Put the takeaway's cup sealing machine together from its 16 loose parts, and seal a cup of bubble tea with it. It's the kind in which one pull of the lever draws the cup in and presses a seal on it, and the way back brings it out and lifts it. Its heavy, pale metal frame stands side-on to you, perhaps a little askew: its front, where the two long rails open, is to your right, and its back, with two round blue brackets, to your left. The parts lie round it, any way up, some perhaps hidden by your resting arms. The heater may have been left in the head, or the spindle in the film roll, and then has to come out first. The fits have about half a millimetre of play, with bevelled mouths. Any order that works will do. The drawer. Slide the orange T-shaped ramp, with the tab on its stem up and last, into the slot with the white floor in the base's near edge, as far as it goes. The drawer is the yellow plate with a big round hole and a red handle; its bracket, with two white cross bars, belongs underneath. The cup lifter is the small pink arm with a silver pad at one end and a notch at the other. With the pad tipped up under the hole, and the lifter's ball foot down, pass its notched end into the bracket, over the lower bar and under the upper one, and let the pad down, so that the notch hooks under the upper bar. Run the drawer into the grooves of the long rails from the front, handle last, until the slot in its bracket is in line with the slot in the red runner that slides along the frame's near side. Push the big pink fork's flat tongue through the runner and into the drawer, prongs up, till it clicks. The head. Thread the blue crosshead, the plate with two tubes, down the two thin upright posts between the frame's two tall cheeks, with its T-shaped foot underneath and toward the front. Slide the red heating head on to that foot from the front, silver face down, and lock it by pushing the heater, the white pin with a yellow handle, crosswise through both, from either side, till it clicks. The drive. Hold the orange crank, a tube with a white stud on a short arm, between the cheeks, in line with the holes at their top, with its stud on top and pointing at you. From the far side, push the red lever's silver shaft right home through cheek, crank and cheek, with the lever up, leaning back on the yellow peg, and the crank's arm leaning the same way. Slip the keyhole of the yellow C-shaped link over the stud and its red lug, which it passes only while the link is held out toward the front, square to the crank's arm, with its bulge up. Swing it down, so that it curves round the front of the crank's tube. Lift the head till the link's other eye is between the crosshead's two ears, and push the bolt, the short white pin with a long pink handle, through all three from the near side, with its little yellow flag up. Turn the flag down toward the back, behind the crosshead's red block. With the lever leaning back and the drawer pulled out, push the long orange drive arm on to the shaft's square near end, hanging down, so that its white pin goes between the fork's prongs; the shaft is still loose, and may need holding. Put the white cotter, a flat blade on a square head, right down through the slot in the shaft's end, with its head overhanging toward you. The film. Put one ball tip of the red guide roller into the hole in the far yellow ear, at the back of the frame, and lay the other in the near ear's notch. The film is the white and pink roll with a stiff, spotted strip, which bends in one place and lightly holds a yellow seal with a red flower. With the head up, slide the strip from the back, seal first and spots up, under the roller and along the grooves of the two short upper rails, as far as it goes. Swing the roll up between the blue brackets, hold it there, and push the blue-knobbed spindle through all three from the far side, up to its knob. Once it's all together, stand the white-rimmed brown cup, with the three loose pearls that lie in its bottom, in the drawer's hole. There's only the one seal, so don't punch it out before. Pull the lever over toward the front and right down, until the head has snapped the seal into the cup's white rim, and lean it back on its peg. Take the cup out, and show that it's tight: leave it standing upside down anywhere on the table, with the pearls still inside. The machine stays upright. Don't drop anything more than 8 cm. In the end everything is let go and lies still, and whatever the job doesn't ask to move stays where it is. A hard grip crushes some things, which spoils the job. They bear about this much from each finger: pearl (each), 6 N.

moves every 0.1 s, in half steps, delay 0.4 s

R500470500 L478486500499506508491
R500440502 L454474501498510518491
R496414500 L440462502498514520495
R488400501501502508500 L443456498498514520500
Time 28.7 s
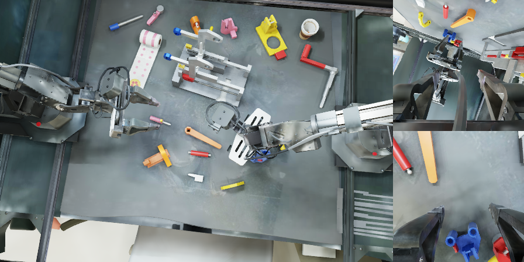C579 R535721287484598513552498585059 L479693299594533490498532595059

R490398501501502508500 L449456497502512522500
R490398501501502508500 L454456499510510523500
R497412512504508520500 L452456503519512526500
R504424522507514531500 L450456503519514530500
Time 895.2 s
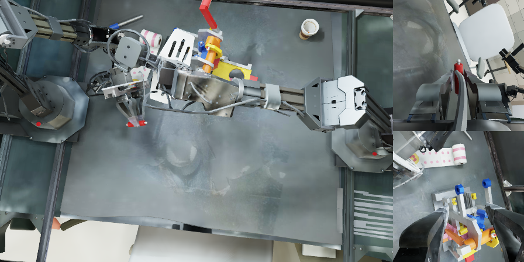C579 R487671328479580556539454580048 L466704296526536410463418456011

R502488502 L525496548470462519490
R502488502 L521496550470462519490
R502488500 L521498552470462517490
R502488500 L520498554468462517490
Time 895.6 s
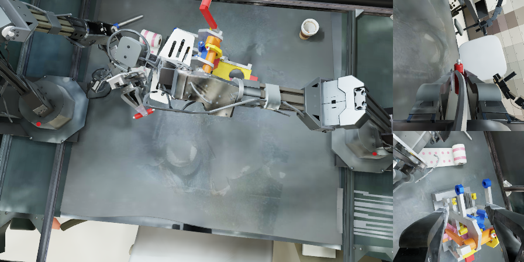C579 R487671328479580556539454580048 L471702303543528414481410461011

R502490502 L518498560467462515490
R502488502 L514498563465462514490
R502488502 L512500563465462514490
R502488500 L509500565465462514490
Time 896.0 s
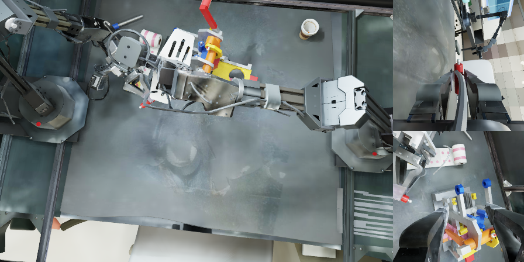C579 R487671328479580556539454580048 L475700313560520423497404472011

R502486502 L507500568465462512490
R502488502 L503502570465462510490
R502488502 L499502572465462510490
R502488502 L495504573463462508490
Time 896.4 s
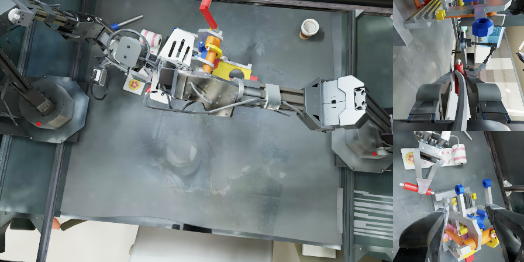C579 R487671328479580556539454580048 L478698324575513435507401489011

R502488502 L493504575462462506490
R502488502 L502506564466466505490
R502488502 L511506553468470503490
R502488502 L528510523478482502490
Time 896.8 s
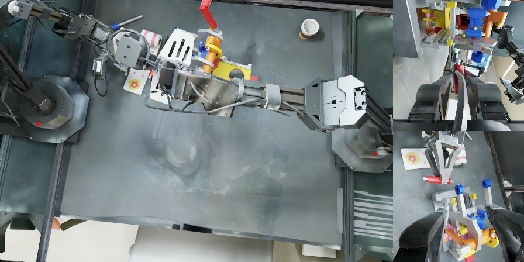C579 R487671328479580556539454580048 L478697336588506452512401509011

R502488500 L538512502486490503490
R502490502 L541512486492498503490
R502490502 L535512486492500503490
R502488500 L529510491494500501490
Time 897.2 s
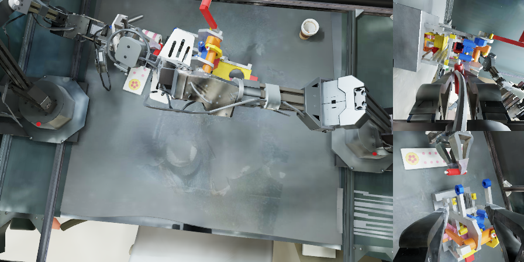C579 R487671328479580556539454580048 L479696346595501469510404525011

R502490502 L524508496
R502490500 L522510496
R502490500 L520510496
R502488502 L520510496
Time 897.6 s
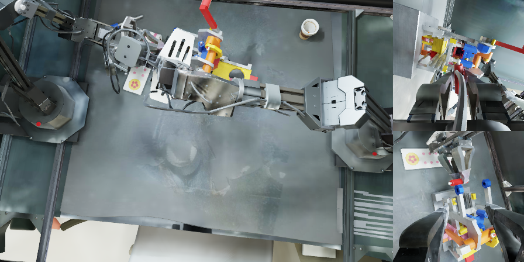C579 R487671329479580556539454580048 L485697344595501469510404527011

R502490502 L520508496
R502490500 L518510496
R502490502 L512508499
R502490500 L508510499
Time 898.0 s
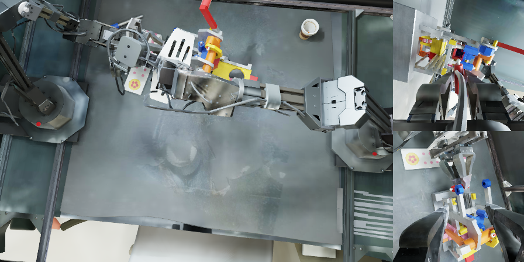C579 R487671329479580556539454580048 L488697343595501470510404527011

R502490500 L504510502
R502490502 L506508499
R502488502 L504510500
R502490500 L504510500
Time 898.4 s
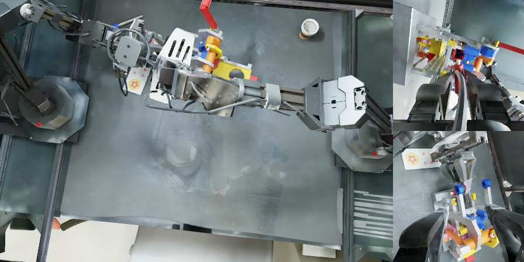C579 R487671329479580556539454580048 L490697343595501470510404527011

R502492500 L504510502
R502492502 L504510502
R502490500 L504508500
R502490502 L504508502
R502492502 L504510502
R502492500 L504510500
R502492500 L504510502
R502492500 L504506500
R502490500 L504506500
R502490502 L504504500
R502490502 L502504498
R502492500 L502504498
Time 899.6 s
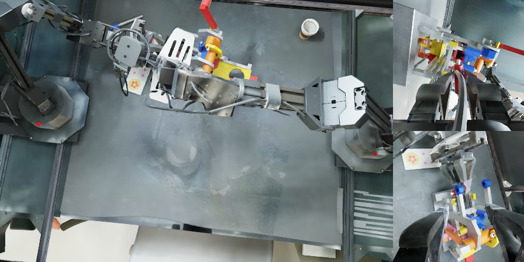C579 R487671329479580556539454580048 L490697343595501470510404528011

R502492500 L502504498
R502492500 L502504500
R502492500 L502504500
R502492500 L502504498
R502492502 L502504498
R502492500 L502506498
R502492500 L502504498
R502490500 L508508497
R502490500 L512510499496498500490
R502492500 L514510497
R502492500 L514510499
R502492500 L516510498
R502494500 L512510499
R502492500 L514510499498498502490
R502492500 L516512500
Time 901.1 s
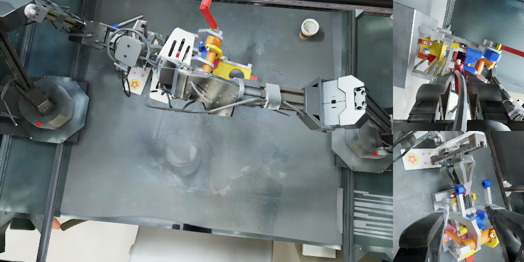C579 R487671329479580556539454580048 L492698343596501470510405529011

R502492500 L514510499
R502490500 L514512499
R502492500 L516512500
R502492500 L514510497498498500490
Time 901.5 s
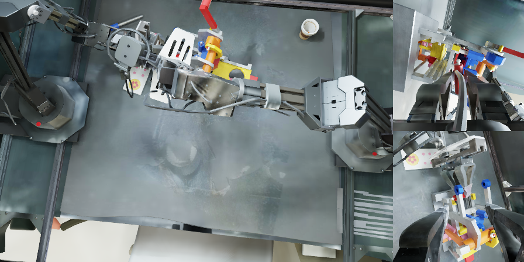C579 R487671329479580556539454580048 L494699343596502472510405529011

R502492500 L508508497
R502492500 L504506500
R502492500 L502508498
R502492500 L500508500
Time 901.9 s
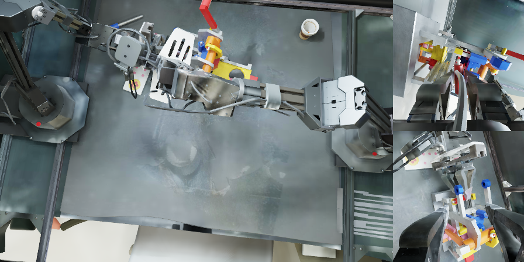C579 R487671329479580556539454580048 L496700342596502472510405530011

R502492500 L502508498
R502496500 L500508500
L500508498
L502508498
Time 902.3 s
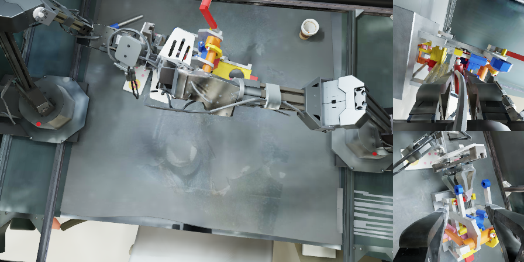C579 R487670329479580556539455580048 L496700342596501473510405530011

L500508498
L500506498
L500506498
L500506498
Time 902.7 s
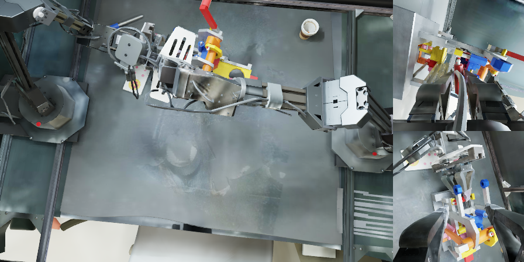C579 R487669329479580556539455580048 L496700342596502473510405530011

L500508498
L500508498
L500506498
L500506498
L500506500
L502506498
L502506498
L500504498
L500504498
L502504498
L500504498
L502504498
L500504496
L502504504498500502507
L505502512
L506504516
L506502518
L502502516
